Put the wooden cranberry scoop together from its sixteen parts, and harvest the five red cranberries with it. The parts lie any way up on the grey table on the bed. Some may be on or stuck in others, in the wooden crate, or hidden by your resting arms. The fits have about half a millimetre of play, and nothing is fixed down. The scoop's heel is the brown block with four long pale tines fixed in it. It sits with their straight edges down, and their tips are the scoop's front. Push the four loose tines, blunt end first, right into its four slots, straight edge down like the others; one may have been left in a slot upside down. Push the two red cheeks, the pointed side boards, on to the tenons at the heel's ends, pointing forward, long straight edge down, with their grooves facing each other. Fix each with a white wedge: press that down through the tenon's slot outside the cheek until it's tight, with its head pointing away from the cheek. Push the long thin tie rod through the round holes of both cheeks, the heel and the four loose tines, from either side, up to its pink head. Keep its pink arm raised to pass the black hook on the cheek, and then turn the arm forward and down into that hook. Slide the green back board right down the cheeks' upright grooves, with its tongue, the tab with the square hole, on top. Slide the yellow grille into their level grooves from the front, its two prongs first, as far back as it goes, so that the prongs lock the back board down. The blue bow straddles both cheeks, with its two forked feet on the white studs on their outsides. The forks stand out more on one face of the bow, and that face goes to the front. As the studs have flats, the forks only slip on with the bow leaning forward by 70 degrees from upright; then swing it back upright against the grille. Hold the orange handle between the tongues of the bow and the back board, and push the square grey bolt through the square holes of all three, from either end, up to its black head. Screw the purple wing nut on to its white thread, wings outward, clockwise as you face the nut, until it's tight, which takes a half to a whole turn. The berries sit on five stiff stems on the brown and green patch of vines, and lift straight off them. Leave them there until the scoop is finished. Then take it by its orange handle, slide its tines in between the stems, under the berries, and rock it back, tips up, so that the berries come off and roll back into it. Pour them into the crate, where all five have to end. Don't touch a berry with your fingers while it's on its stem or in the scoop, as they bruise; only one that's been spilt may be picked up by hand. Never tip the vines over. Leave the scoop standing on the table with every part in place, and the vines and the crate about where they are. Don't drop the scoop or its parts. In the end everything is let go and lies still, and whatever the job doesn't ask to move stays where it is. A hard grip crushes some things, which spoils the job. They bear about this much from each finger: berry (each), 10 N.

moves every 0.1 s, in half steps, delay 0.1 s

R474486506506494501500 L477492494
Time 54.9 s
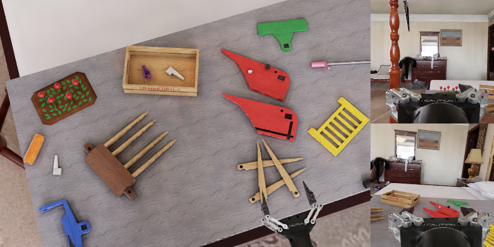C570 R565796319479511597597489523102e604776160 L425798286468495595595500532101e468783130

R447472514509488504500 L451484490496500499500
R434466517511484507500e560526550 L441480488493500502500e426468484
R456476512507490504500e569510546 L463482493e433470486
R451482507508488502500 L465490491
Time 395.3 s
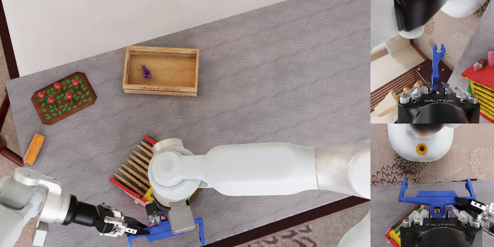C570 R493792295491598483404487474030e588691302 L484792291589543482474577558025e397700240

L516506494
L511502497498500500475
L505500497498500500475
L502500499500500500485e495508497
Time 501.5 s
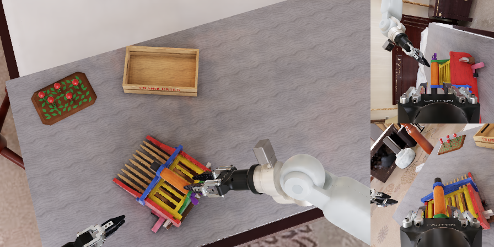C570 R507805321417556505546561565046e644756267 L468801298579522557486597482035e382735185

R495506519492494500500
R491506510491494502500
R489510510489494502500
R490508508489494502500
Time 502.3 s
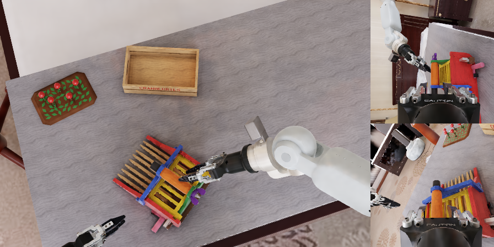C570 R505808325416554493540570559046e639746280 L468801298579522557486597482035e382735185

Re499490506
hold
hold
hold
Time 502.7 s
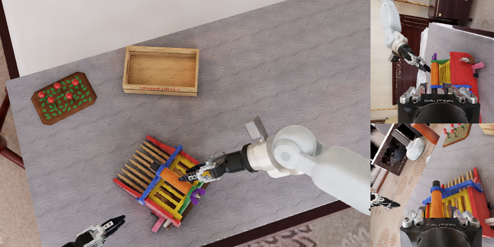C570 R505807325416554493539570559046e638746281 L468801298579522557486597482035e382735185

hold
R480514497500498498500
R462524495
R459524492
R468524494e477492527
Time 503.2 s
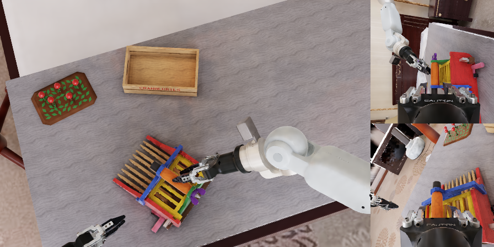C570 R499811324416554492539570560046e635746284 L468801298579522557486597482035e382735185

R478518497e482482524
R484512498
R492504500500500500460
R498502500498500500460
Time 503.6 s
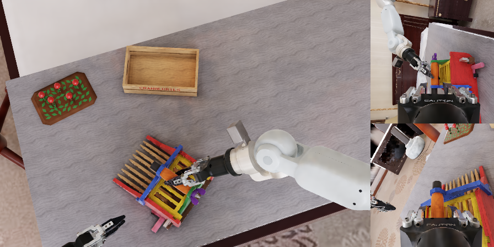C570 R495814323416554492539570560034e633745287 L468801298579522557486597482035e382735185

R500500502500500500466
R500500500500500500474
R500500500500500500474
R500500500500500500474
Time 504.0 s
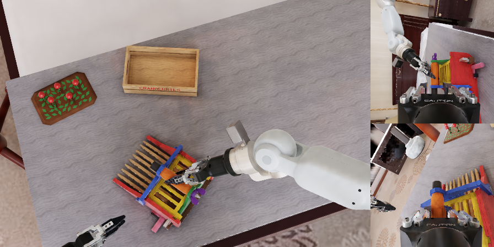C570 R495814324416554491539570560027e632745288 L468801298579522557486597482035e382735185

R500490500
R500482500
R500462500e501468502
R498444501e503458503
R495454505
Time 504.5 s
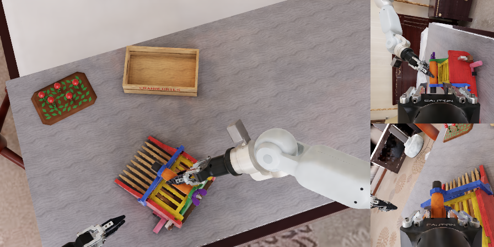C570 R496809323417555491540570559027e633742288 L468801298579522557486597482035e382735185

R495476503
R498490500
R496488501
R496488501
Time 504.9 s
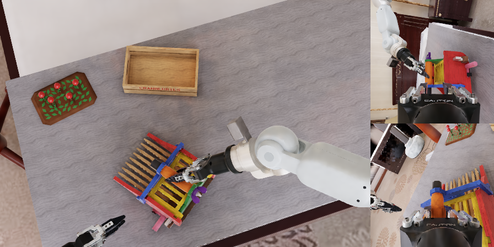C570 R496808323417555491540570559027e633740288 L468801298579522557486597482035e382735185

R496488501
R496488501
R498490501
R498494501
hold
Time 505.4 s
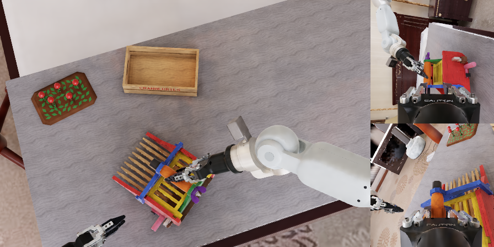C570 R496807323417555491540570559027e632740288 L468801298579522557486597482035e382735185

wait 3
R475486510502506500490
R450472521502510500490
R445466515503508503490
R443478515503510503490
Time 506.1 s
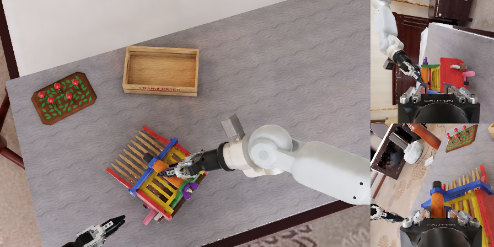C570 R488802327416554497543570558027e629739292 L468801298579522557486597482035e382735185

R439488520503514503490e463492532
R438488516503512503490e461490534
R440494516502510500490
R436498519502512500490
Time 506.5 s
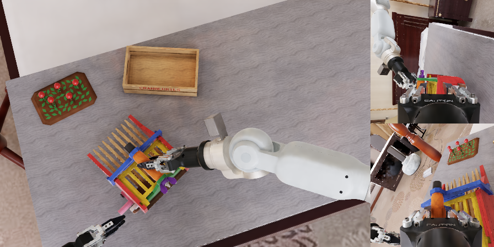C570 R476800332415552507547570554027e622739298 L468801298579522557486597482035e382735185

R439496520503512503490
R439496520503512503490
R437502524502514500490
R437500522503512503490
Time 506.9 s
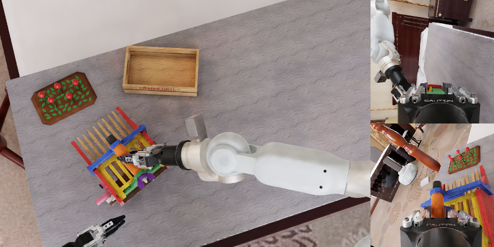C570 R463799337415551517552569550027e612742304 L468801298579522557486597482035e382735185

R438500520503512503490e447534522
R437506524504514501490e441538521
R437504522503512503490
R439508520503512503490
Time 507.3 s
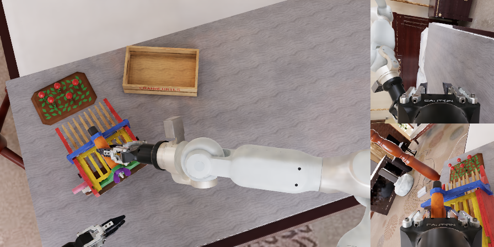C570 R450799341416548526555570547027e601747308 L468801298579522557486597482035e382735185

R448514520501512502490
R455514516502508500490
R464510514502508500490
R477506511504506501490e477520503
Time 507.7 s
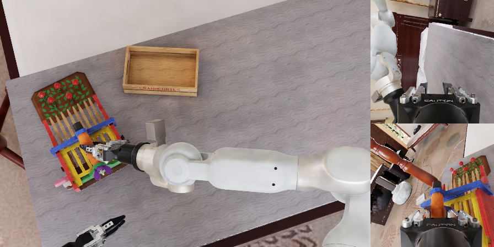C570 R441801345418547533557570543027e592750310 L468801298579522557486597482035e382735185

R491514504e490522498
R497520503
R497520503
R496516501
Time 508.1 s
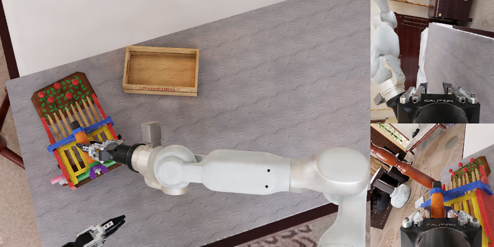C570 R439804346418547534558570542027e589753310 L468801298579522557486597482035e382735185

R496518499
R498518500
R498518500
R498514500
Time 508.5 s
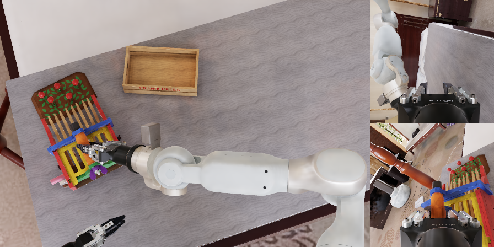C570 R439807346418547534558570542027e589754310 L468801298579522557486597482035e382735185

R498508500
hold
hold
hold
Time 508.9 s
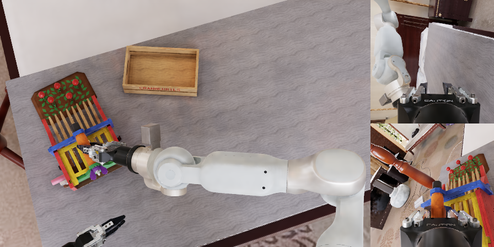C570 R439808346418547534558570543027e588755310 L468801298579522557486597482035e382735185

hold
hold
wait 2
R496506507
R494514517
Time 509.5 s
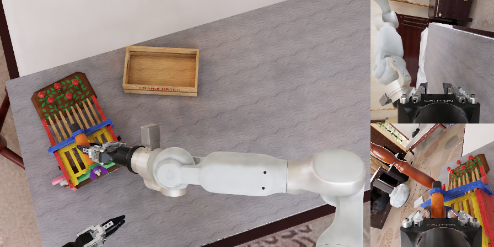C570 R438808346418546534557570543027e588755310 L468801298579522557486597482035e382735185

R492518523500498500490
R492518525
R488510532
R483504537
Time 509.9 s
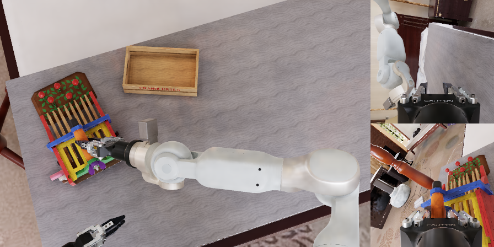C570 R436811351418546533557570544027e584756311 L468801298579522557486597482035e382735185

R479500542
R476494546
R476492548e469510501
R478492546e469512499
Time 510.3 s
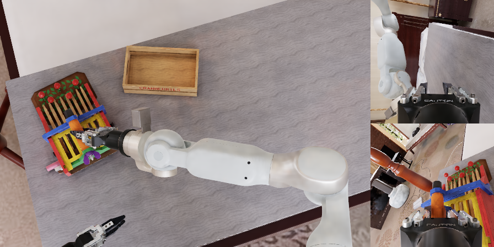C570 R432812359418547533557569544027e578756311 L468801298579522557486597482035e382735185

R478496546
R479500544
R479496544
R478492546
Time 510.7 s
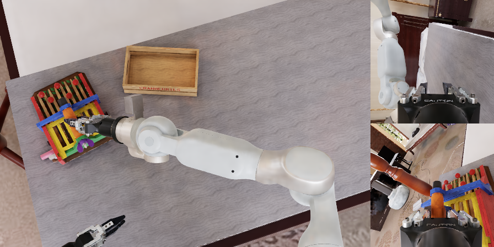C570 R427812367418547533557570544027e572758311 L468801298579522557486597482035e382735185

R490492524505500503490
R503492503509500504490
R509498490509500504490
R508500485509500504490e522522493
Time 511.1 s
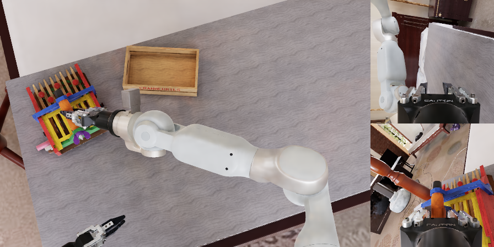C570 R426811370417542536555568548027e571758311 L468801298579522557486597482035e382735185

R508498485509500506490e520522493
R507496487508500508490
R507494489509500506490
R507498487509500504490
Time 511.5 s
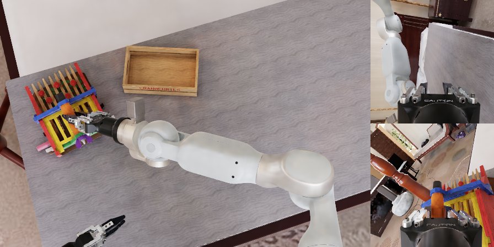C570 R427810368415536539552567553027e574761310 L468801298579522557486597482035e382735185

R507492489507500504490
R506486491503500503490
R503474497
R502466500
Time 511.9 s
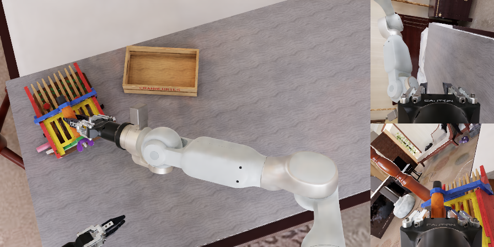C570 R428809365414533540551566555027e577761310 L468801298579522557486597482036e382735185

R501456504
R501456504
R501472504e506500499
R501486502e505506497
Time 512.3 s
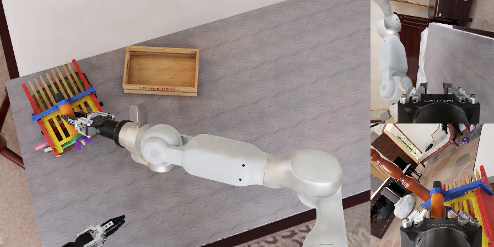C570 R428802366414533540551566555027e578760310 L468801298579522557486597482036e382735185

R501496502
hold
R501496502
R501496502
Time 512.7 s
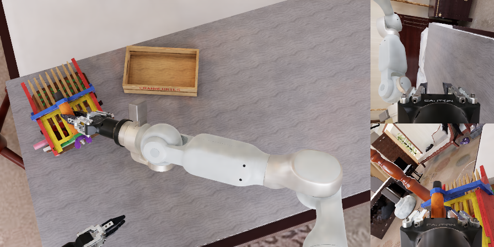C570 R428802366414533540551566555027e578760310 L468801298579522557486597482036e382735185

R501496502
hold
hold
hold
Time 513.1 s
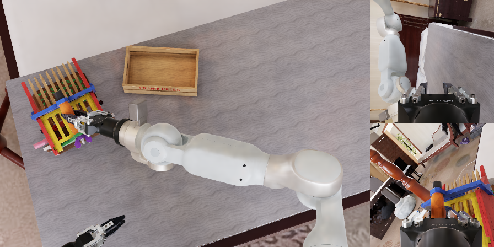C570 R428802366414533540551566555027e578760310 L468801298579522557486597482036e382735185

hold
hold
hold
hold
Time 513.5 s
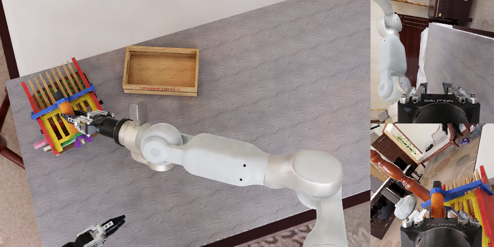C570 R428802366414533540551566555027e578760310 L468801298579522557486597482036e382735185

hold
hold
hold
hold
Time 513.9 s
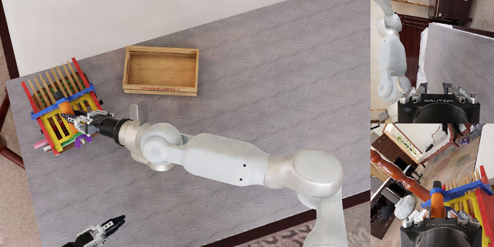C570 R428802366414533540551566555027e578760310 L468801298579522557486597482036e382735185

hold
hold
hold
hold
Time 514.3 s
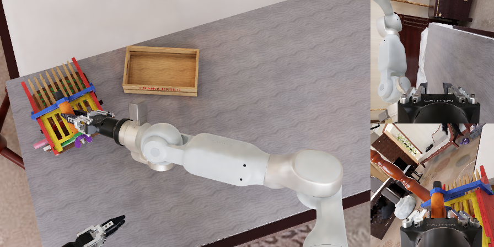C570 R428802366414533540551566555027e578760310 L468801298579522557486597482036e382735185

hold
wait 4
R531482499500508500490
R562462501500516500490
R572462499500520502490
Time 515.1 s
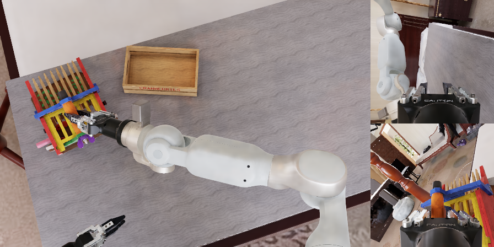C570 R435799367417534545555566551027e583760310 L468801298579522557486597482036e382735185

R567472496500518502490
R550488490498512500490
R553494492498514500490e539520483
R563490495498518501490e545524478
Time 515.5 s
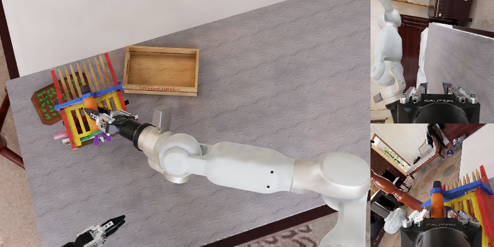C570 R448794367424534555561566544027e593759308 L468801298579522557486597482036e382735185

R555494495498516501490
R555496495500514500490
R563496495500518500490
R556498497498516500490
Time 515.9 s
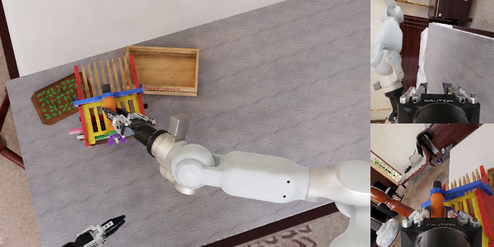C570 R461793367432535565566567534027e601761304 L468801298579522557486597482036e382735185

R553500494498514500490
R563498497500518500490e535518476
R556502497500514500490e530520477
R550508496498514501490
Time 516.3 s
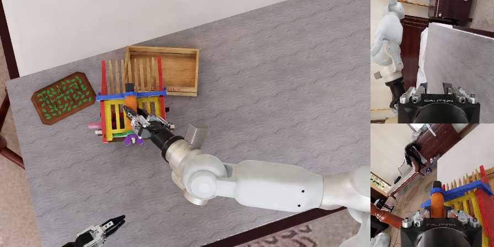C570 R473793367440536571570567525027e608762301 L468801298579522557486597482036e382735185

R550510496500514500490
R546510497500512500490
R536512496500508500490
R519520497
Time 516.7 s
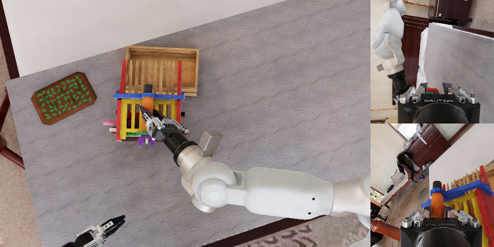C570 R482794367446536576571568518027e612763298 L468801298579522557486597482036e382735185

R509524498500502498490
R503526497e498520493
R502522499e498520491
R500520498
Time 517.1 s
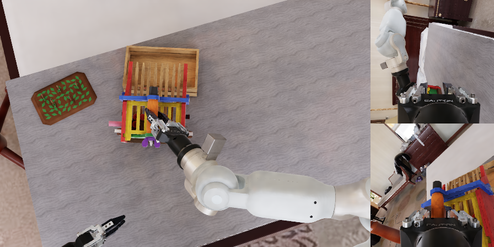C570 R484798367447536577572567517027e613765297 L468801298579522557486597482036e382735185

R502518500500502500490
R502516500
R500518498
R499512498
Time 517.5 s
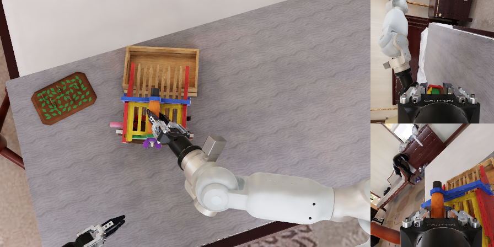C570 R485801367448536577572568516027e613767296 L468801298579522557486597482036e382735185

R499506498
R499504498
R499504498
R499504498
R499504498
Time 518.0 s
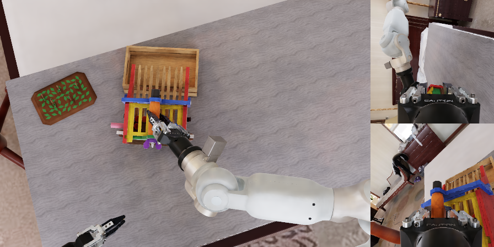C570 R485801367448536577572568516027e613767296 L468801298579522557486597482036e382735185

R499502498
R498502500
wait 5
R500508502498500500490
R501518506494500501490
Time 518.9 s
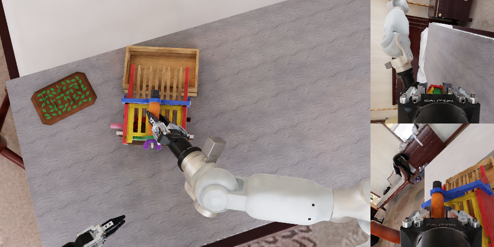C570 R484802367448536577572567517027e613767296 L468801298579522557486597482036e382735185

R501508513485500501490
R502488517479502501490
R502468525479502503490
R500468525479500503490
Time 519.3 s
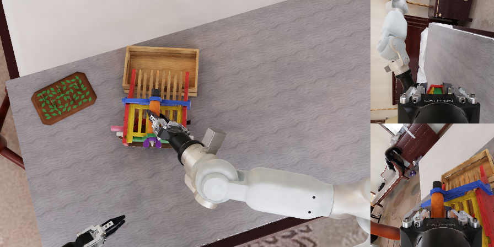C570 R484803369448547571572570506027e612766297 L468801298579522557486597482036e382735185

R503470530479500501490
R503472530479502501490
R503472532479502503490e483494512
R501472531479500503490e483494512
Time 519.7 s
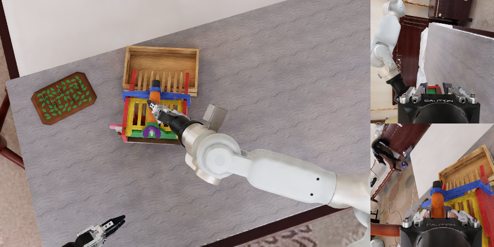C570 R485799373447558563571570495027e610762300 L468801298579522557486597482036e382735185

R503476532481502502490
R504480528483502502490
R503484521487500503490
R503490513494500501490
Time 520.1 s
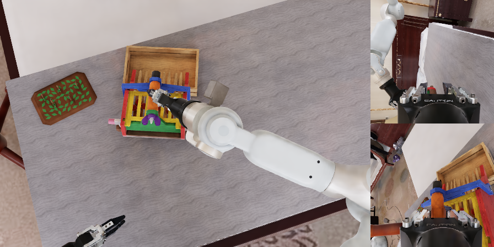C570 R485795378447564555570570486027e606761302 L468801298579522557486597482036e382735185

R502492511492500500490
R498490508489500502490
R501486515491500502490
R501488513489500502490e482508506
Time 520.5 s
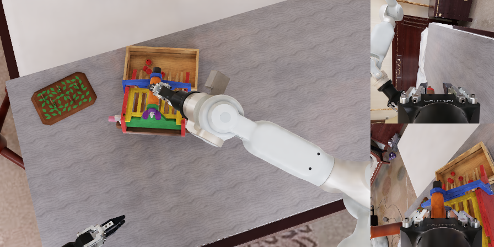C570 R485795380447567552570569482027e604760303 L468801297579522557486597482036e382735185

R500490510492500500490e481512503
R497492505
hold
hold
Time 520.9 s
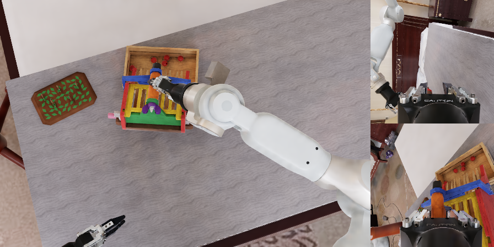C570 R485793382447569550570569479027e602761304 L468801297579522557486597482036e382735185

hold
hold
hold
hold
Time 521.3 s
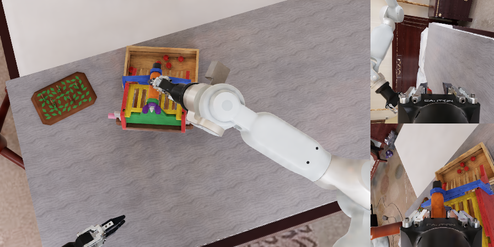C570 R485793382447569550570569480027e602761304 L468801297579522557486597482036e382735185

hold
hold
hold
hold
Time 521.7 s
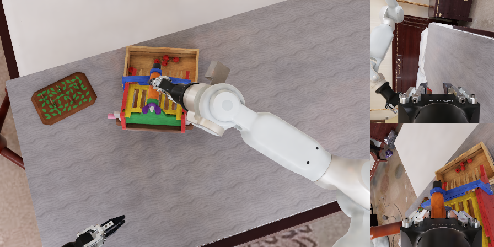C570 R485793382447569549570569479027e602761304 L468801297579522557486597482036e382735185

hold
hold
hold
hold
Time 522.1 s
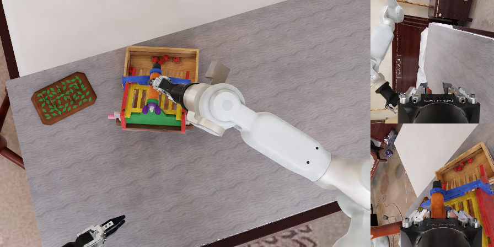C570 R485793382447569549570569479027e602761304 L468801297579522557486597482036e382735185

hold
hold
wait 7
R500472498
R499442498
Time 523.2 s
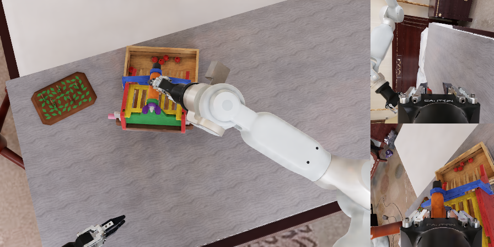C570 R486793381448570549570568479027e602761304 L468801297579522557486597482036e382735185

R482452473507492504490
R468484445514484503490e508532485
R470516429512482501490e509544480
R470524431512482501490
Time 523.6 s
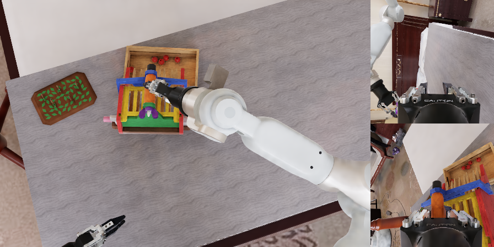C570 R481787373442565549570570489027e603762303 L468801297579522557486597482036e382735185

R469524435514482501490
R472532436512484501490
R473540434510484500490
R472540436510484500490
